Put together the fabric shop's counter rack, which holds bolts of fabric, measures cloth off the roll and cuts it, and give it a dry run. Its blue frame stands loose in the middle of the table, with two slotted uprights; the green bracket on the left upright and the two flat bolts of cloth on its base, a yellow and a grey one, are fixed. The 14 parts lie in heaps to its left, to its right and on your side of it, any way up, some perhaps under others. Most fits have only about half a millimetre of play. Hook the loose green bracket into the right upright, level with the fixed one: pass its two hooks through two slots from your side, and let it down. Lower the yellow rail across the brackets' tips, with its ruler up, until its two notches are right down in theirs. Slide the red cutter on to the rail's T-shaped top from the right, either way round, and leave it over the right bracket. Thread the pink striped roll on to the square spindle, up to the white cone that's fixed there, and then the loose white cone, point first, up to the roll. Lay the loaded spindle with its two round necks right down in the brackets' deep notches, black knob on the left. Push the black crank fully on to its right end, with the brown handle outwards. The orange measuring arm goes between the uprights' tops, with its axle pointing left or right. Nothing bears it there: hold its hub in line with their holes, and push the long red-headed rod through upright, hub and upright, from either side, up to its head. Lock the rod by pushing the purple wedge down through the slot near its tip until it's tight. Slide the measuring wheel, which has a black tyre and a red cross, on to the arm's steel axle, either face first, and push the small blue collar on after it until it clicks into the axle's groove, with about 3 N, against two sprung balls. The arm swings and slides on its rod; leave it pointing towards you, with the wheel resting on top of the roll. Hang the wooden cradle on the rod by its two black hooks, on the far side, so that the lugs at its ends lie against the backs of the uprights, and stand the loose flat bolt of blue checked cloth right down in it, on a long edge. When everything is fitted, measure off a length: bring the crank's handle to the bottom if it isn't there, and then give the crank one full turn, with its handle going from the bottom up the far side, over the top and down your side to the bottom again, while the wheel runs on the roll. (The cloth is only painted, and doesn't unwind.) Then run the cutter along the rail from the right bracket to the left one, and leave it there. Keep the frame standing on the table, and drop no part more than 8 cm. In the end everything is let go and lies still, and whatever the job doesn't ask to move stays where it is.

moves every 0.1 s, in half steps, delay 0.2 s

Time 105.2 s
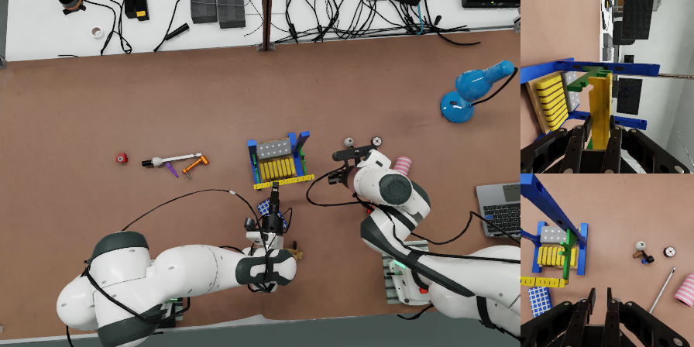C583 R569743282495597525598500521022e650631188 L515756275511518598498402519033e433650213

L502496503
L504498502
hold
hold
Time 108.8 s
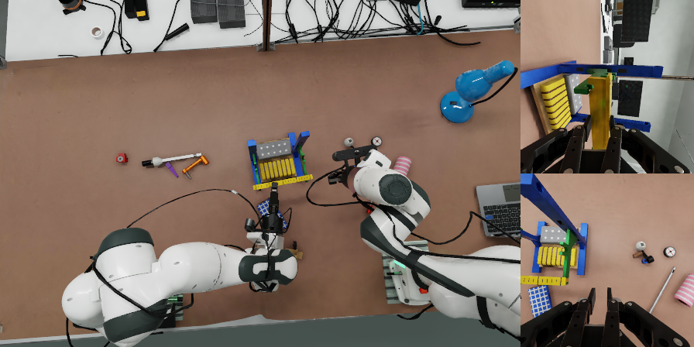C583 R569743282495597525598500521022e650631188 L514759275508518598499402518033e434652215

L510528500
L511522502499504496490
L511520502501506497490
L511520502501506497490
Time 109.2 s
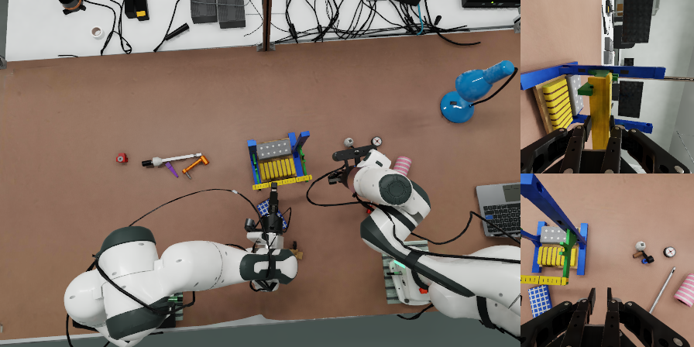C583 R569743282495597525598500521022e650631188 L514760275508518598499402518033e435652216

L511520502501506497490
L510520500
L507518500
L503514501
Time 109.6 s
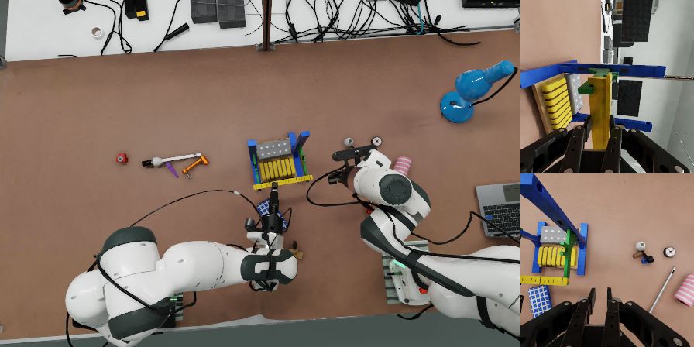C583 R569743282495597525598500521022e650631188 L515760275509517598498402517033e436653216

L503510501
hold
hold
hold
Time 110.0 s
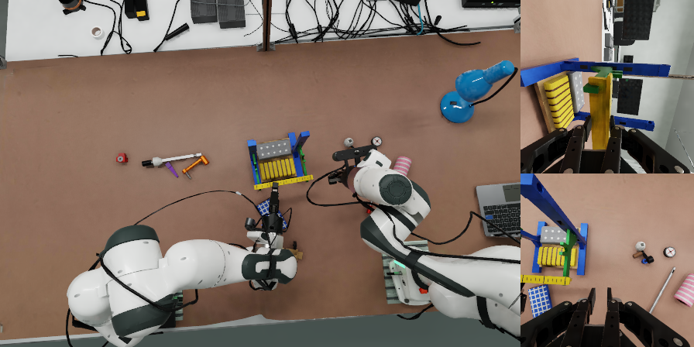C583 R569743282495597525598500521022e650631188 L515762275510517598498402517033e437654216

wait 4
L500504500498500501523
L500504500498500501523
L500504500498500501523
L498498501500498500515
L495486503
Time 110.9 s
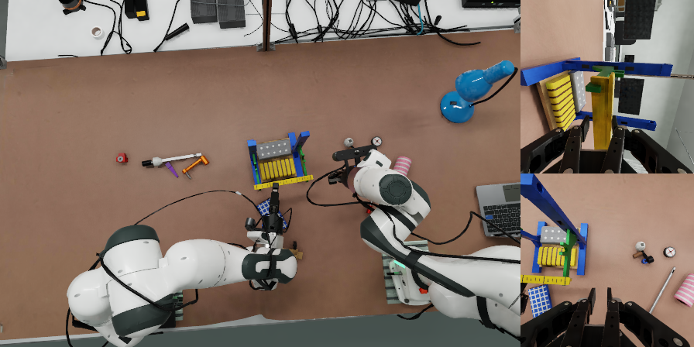C583 R569743282495597525598500521022e650631188 L516763275511518598498402518040e437654216

L495480503
L494482502
L491482501
L493484500
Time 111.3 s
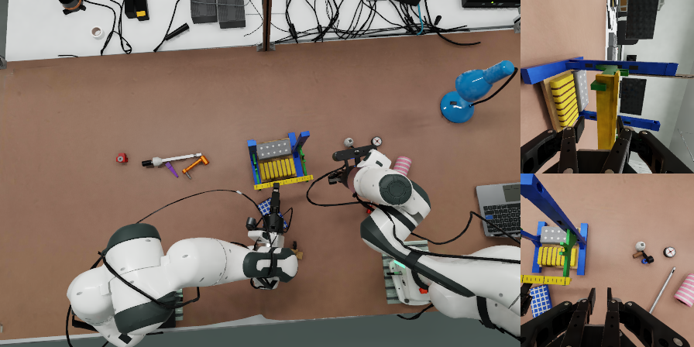C583 R569743282495597525598500521022e650631188 L516765275511520597498402520055e437655217

L494488499
L495490496
L495492496
L494488480
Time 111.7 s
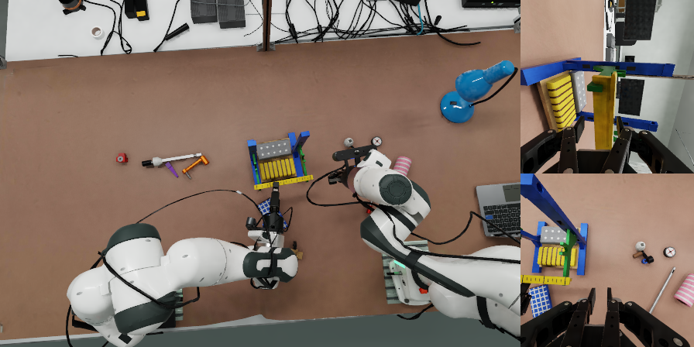C583 R569743282495597525598500521022e650631188 L516764276510518598498402518055e437655217

L491486462503502501500
L484484434500498500500
L475482413499496498500
L440484420494474487500
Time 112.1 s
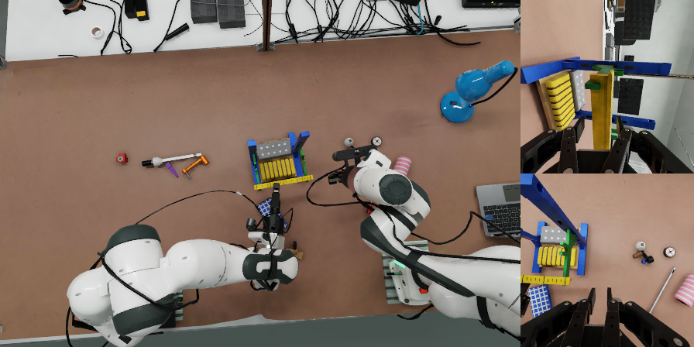C583 R569743282495597525598500521022e650631188 L516762274510518598497402518055e437654216

L408484437489452476500
L378488467487432463500
L365494491486422454500
L362498507489414449500
